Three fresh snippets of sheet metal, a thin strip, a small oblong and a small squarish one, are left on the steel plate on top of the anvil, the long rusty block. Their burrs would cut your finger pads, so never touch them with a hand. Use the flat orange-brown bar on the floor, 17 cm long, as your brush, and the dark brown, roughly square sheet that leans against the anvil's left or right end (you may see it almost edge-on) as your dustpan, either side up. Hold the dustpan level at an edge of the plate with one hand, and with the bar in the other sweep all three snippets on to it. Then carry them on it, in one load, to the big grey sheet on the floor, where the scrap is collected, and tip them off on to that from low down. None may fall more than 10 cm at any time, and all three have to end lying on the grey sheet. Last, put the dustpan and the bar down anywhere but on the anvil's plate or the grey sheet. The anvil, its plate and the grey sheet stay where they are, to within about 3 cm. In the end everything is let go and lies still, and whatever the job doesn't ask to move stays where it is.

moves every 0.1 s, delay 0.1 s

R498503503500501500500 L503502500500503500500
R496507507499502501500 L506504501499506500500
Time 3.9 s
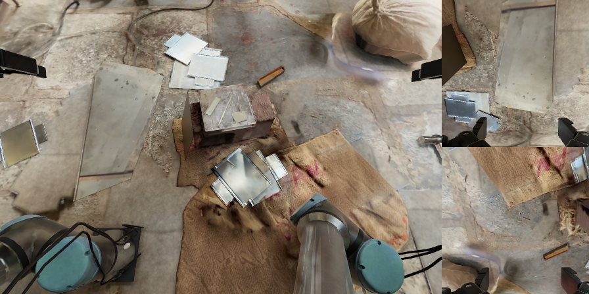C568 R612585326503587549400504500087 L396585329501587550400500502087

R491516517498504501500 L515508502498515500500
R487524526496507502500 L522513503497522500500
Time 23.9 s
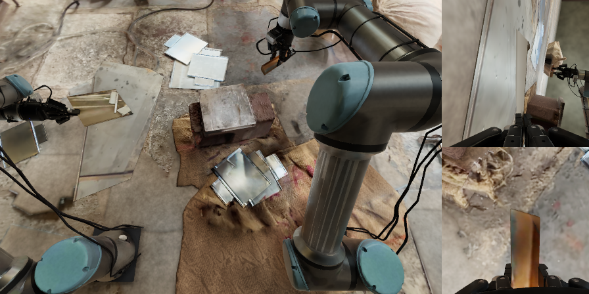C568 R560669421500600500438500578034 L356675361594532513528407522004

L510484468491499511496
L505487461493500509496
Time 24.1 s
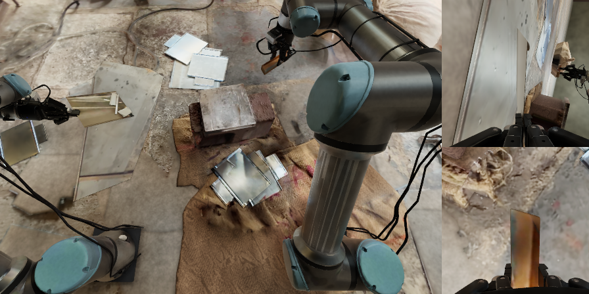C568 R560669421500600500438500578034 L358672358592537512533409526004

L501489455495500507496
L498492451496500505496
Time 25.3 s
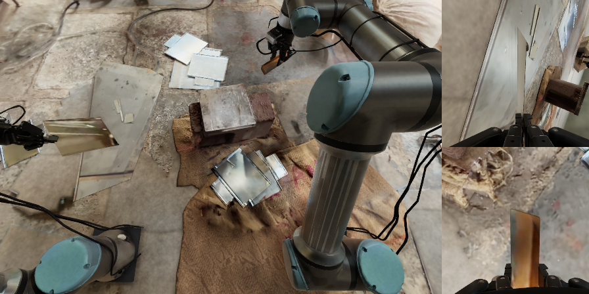C568 R560669421500600500438500578034 L349663323585552506546419536004

L483464479494500508496
L488468486495500506496
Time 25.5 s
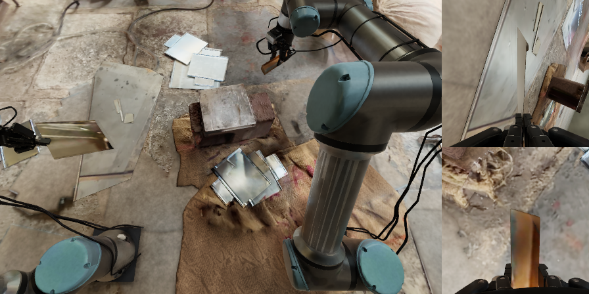C568 R560669421500600500438500578034 L347660321584554505548421538004

L492473491496500505496
L495482495497500503496
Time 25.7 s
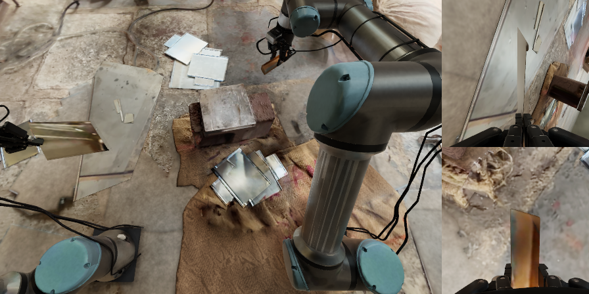C568 R560669421500600500438500578034 L345656319583556504551423540004

L497489497
L499494498
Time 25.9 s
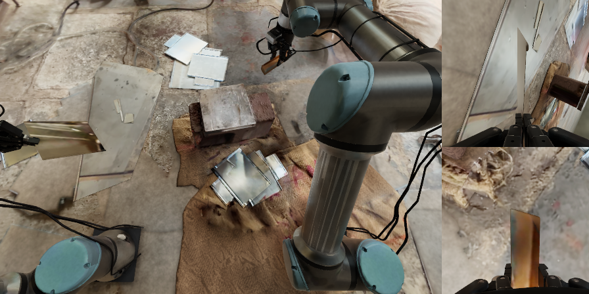C568 R560669421500600500438500578034 L345654319582557503552424541004

L500497499
hold
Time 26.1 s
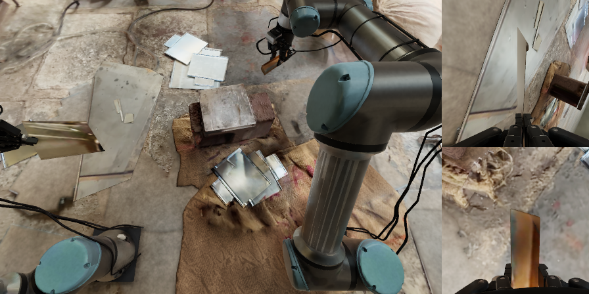C568 R560669421500600500438500578034 L345654319582558503552425541004

hold
hold
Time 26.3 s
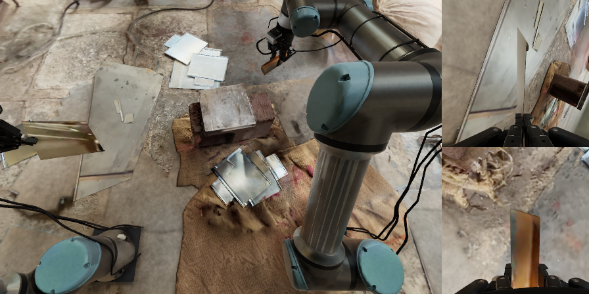C568 R560669421500600500438500578034 L345653318582558503552425541004

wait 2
L499500505500501501496
L499500509500503501496
L499501522500508502496
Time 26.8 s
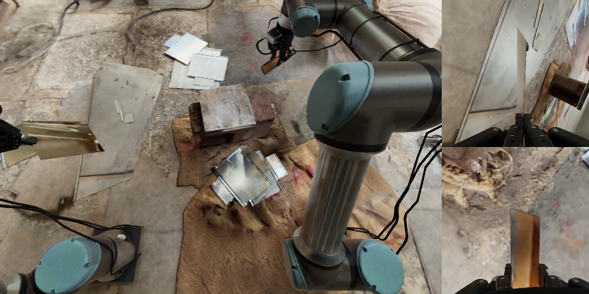C568 R560669421500600500438500578034 L345653319581558502553425540004

L498502534499512502496
L498502548499517503496
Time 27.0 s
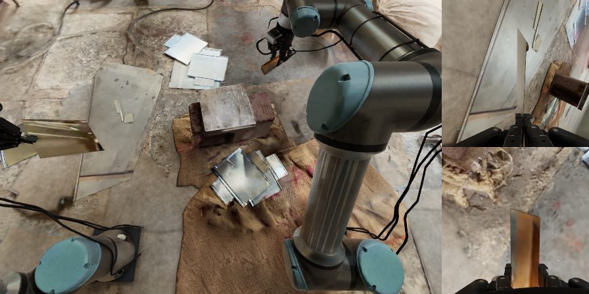C568 R560669421500600500438500578034 L345653322581559500554426539004

L498502559499521503496
L500502567498524504496
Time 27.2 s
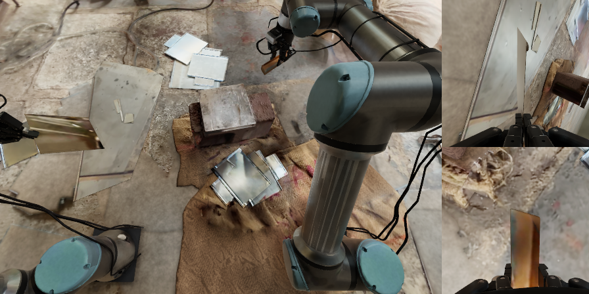C568 R560669421500600500438500578034 L344653329580560492559427534004

L501503571498525504496
L503503574498526504496
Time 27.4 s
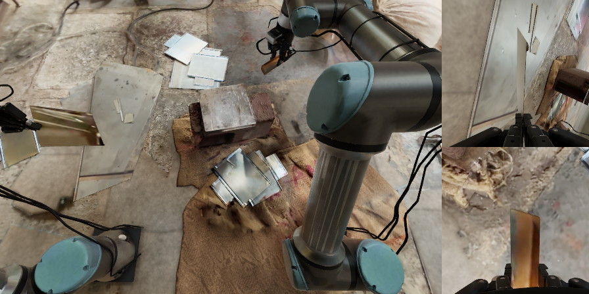C568 R560669421500600500438500578034 L344653336578561485562428530004

L504503575498526504496
L506503576498526504496
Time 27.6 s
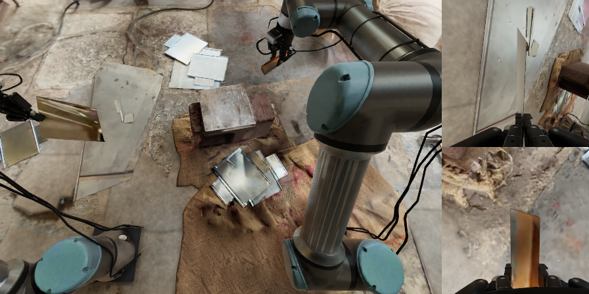C568 R560669421500600500438500578034 L344653345575562476567429523004

L508503576498526504496
L509505572499524504496
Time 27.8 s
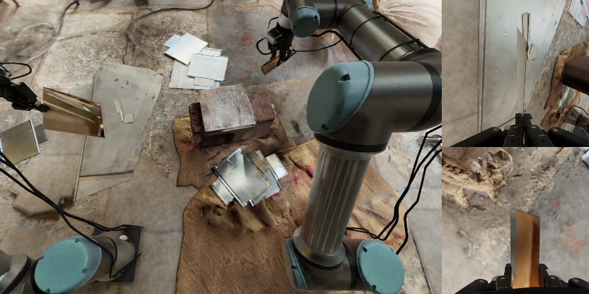C568 R560669421500600500438500578034 L344653354570563468570430516004

L511506567499522504496
L511508556499517503496
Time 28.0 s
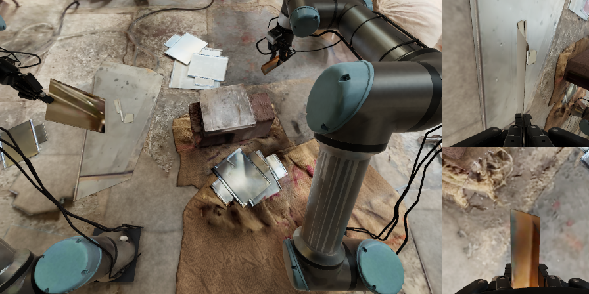C568 R560669421500600500438500578034 L346653365565565460573432508004

L510510547499512502496
L508510534499507501496
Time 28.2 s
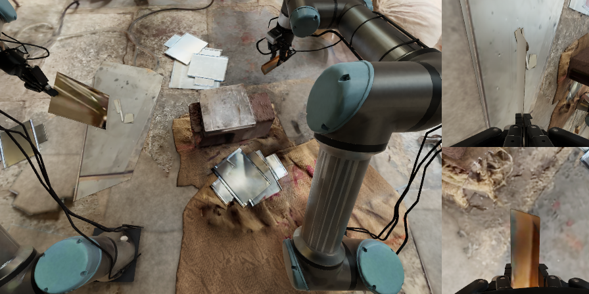C568 R560669421500600500438500578034 L347654369562565456574433505004

L506509524499504501496
L504507515
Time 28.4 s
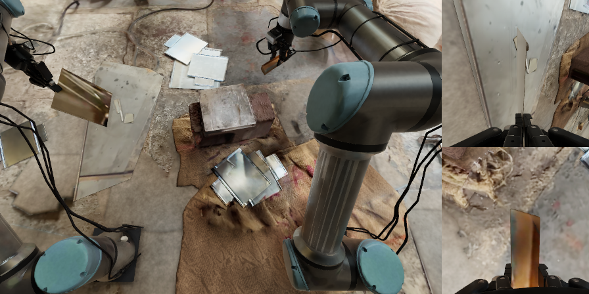C568 R560669421500600500438500578034 L348655374560565454574433503004

L503505508
L502504504
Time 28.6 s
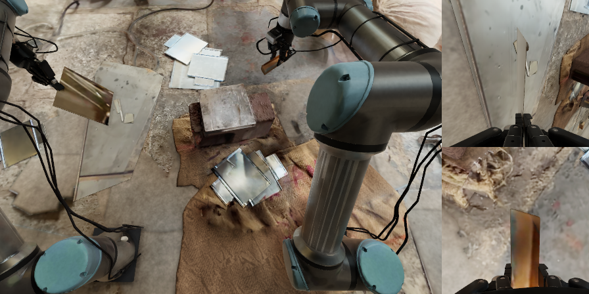C568 R560669421500600500438500578034 L348655375560566454575433502004

L501503502
L501503501
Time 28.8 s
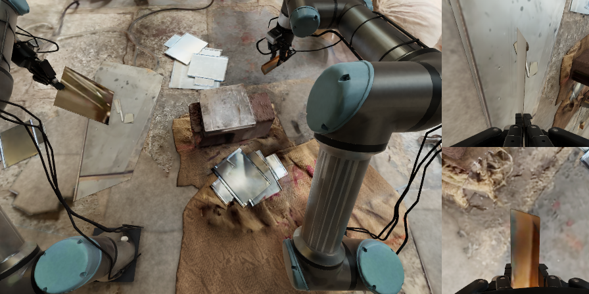C568 R560669421500600500438500578034 L348655375560566454575433502004

L500503501
L500503500
L500502500
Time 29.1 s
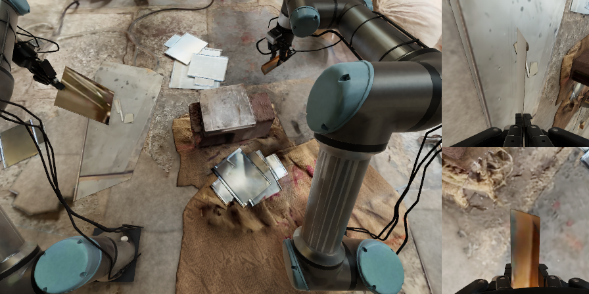C568 R560669421500600500438500578034 L348656375560565454575433502004

hold
hold
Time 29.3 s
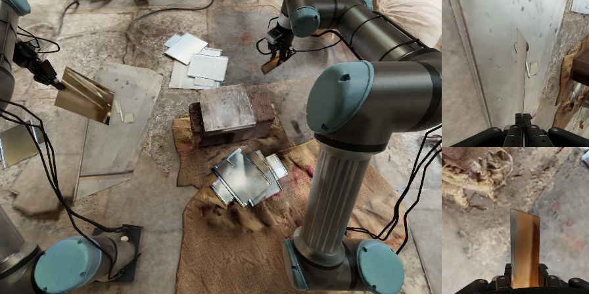C568 R560669421500600500438500578034 L348656375560565454575433503004

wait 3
L501500500
L502501500
L504502500
L506503500
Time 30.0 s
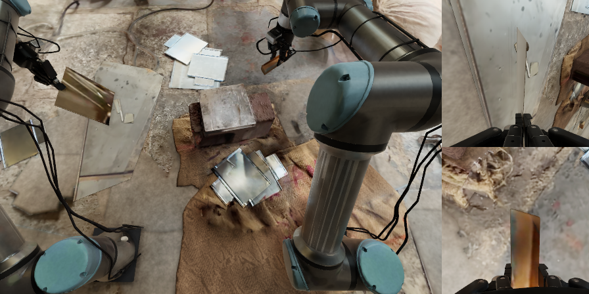C568 R560669421500600500438500578034 L348657375560565453575433503004

L509502500
L511501501
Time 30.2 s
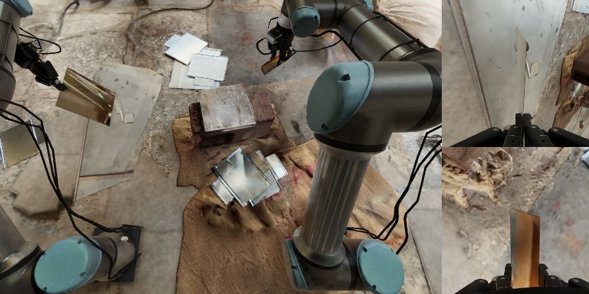C568 R560669421500600500438500578034 L349657375560565453575433503004

L514500501
L516500501
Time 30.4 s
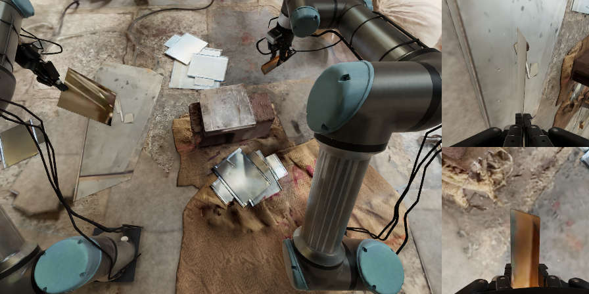C568 R560669421500600500438500578034 L350658375560565453575433503004

L517499501
L518498501
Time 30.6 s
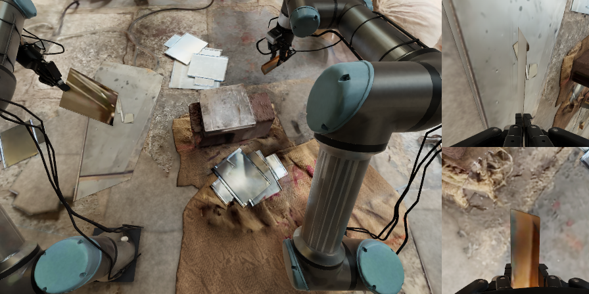C568 R560669421500600500438500578034 L352658375560565453575433503004

L518498501
L518498501
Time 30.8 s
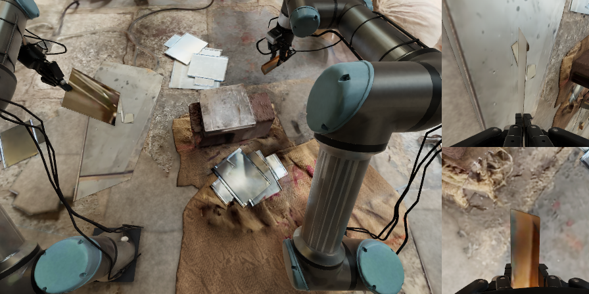C568 R560669421500600500438500578034 L354658376560565453575433503004

L518498501
L517498501
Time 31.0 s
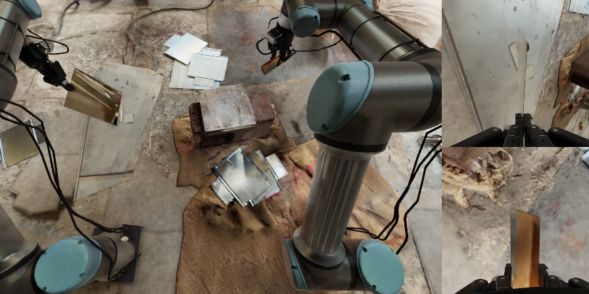C568 R560669421500600500438500578034 L356658376560565453575433503004

L514498501
L512498501
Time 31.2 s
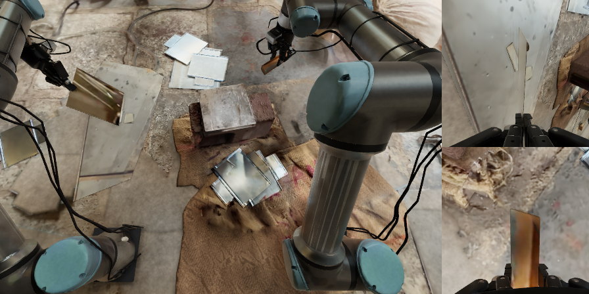C568 R560669421500600500438500578034 L359658376560565453575433503004

L508495500
L505492500
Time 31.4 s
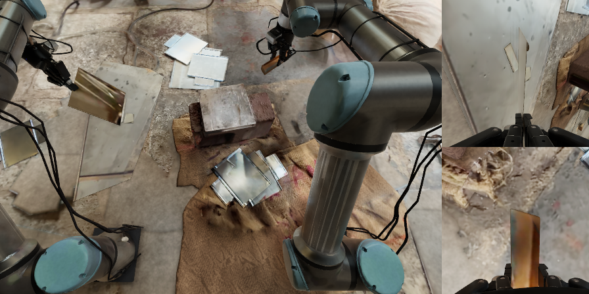C568 R560669421500600500438500578034 L360658376560565453575433503004

L504483497
L503475493
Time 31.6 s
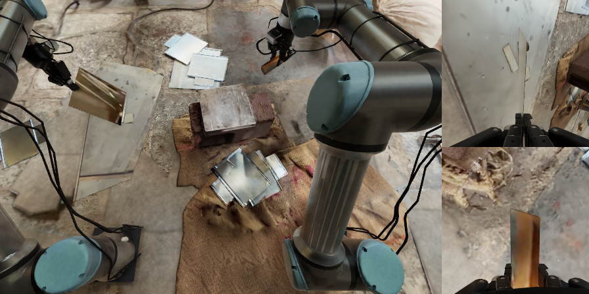C568 R560669421500600500438500578034 L360657376560565453575433503004

L504468486
L505462479
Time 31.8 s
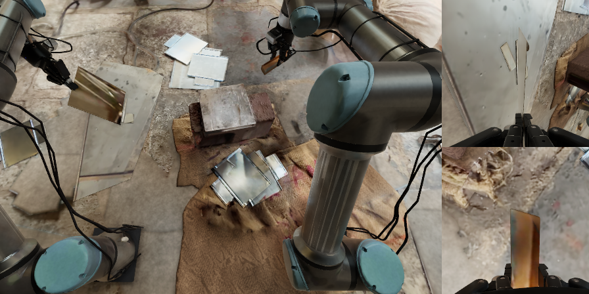C568 R560669421500600500438500578034 L361654375560565453575433503004

L505466478
L505470478
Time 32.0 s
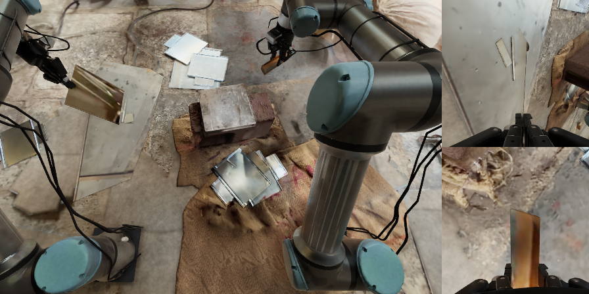C568 R560669421500600500438500578034 L362649372560565453575433503004

L503479484
L501486489
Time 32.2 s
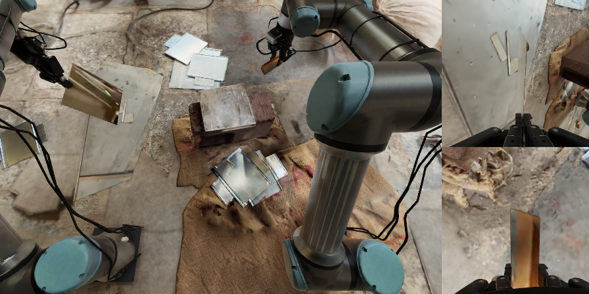C568 R560669421500600500438500578034 L362647370560565453575433503004

L500492494
L499495497
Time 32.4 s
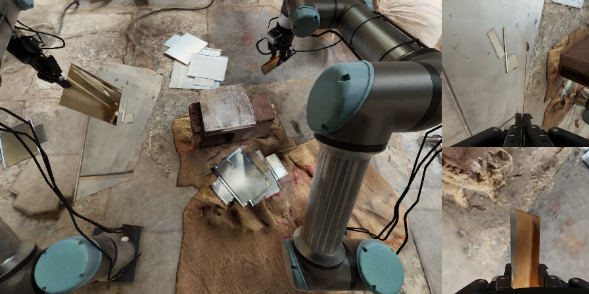C568 R560669421500600500438500578034 L362645369560565453575433503004

L499497498
L499497499
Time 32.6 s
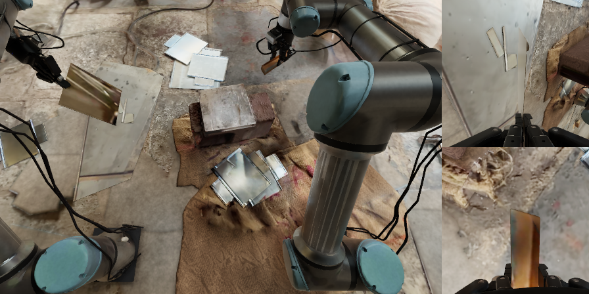C568 R560669421500600500438500578034 L362645369560565453575433503004

hold
hold
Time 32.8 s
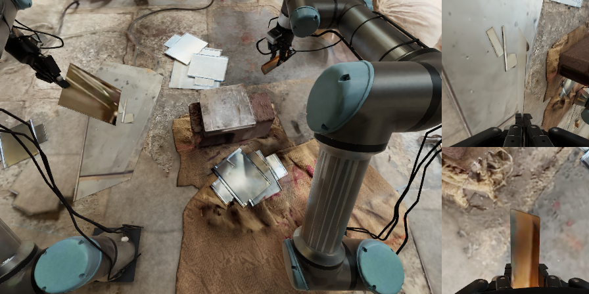C568 R560669421500600500438500578034 L362645368560565454575433503004

hold
hold
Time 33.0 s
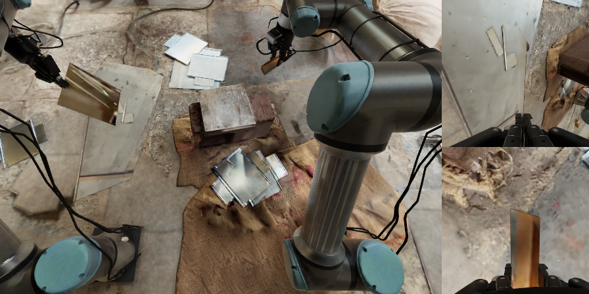C568 R560669421500600500438500578034 L362644368560565454575433503004

hold
R500502500 L506498498500500501496
R500503500 L512496496500500503496
R500506500 L529490489500499508496
R500509500 L544485483499499512496
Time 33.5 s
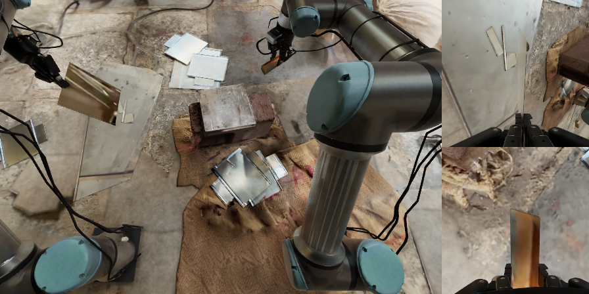C568 R560669421500600500438500578034 L365643367558567454576435503004

R500513500 L562479476498498517496
R500517500 L575475470498498521496
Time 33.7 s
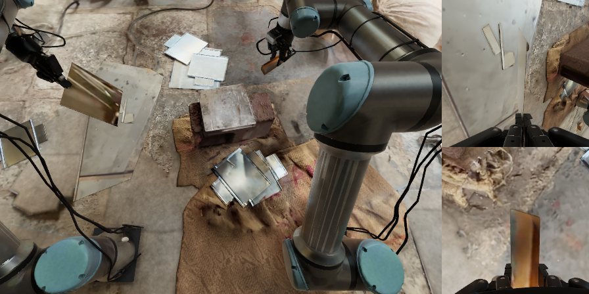C568 R560669421500600501438499578034 L369642366556569454579439503004

R500521499 L585475466498498524496
R500524499 L590475464498498525496
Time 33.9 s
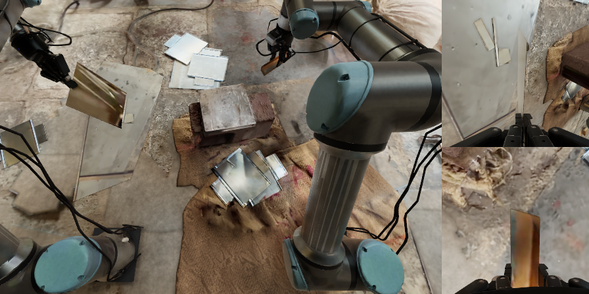C568 R560672421500600500438499578034 L381637361547575453586449505004

R500526499500501500490 L594478463498498526496
R500527499 L595480463498497527496
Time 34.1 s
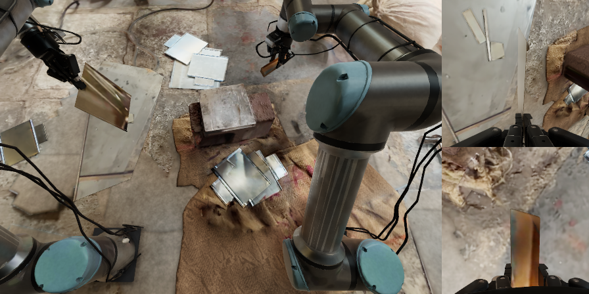C568 R560674421500600501438499578034 L390635358542578453589456506004

R500527500 L597484464498497527496
R500527500 L597487464498497527496
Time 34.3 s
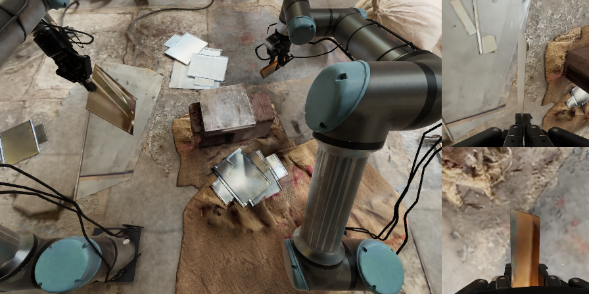C568 R560677421500600501438499579034 L404632353531582452595469508004

R500527500 L598490464498497527496
R500526499 L598492464497497527496
